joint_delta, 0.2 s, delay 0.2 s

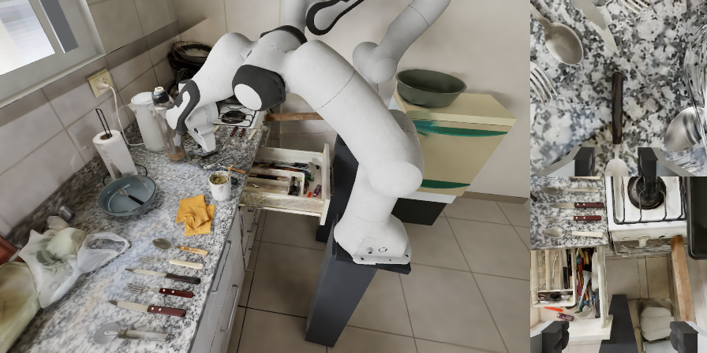R joints 18 -39 -18 -162 -14 123 56, 325 -305 293, 0 1 -100, 0 -100 -1, 75. L joints -4 51 -24 -90 27 135 135, 634 26 58, 0 0 -100, -77 63 0, 31. Camera 169 837 694, 17 -73 -67, -97 -23 0

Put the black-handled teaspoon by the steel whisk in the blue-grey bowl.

R500500500500500500500502 L492519506504508515489503
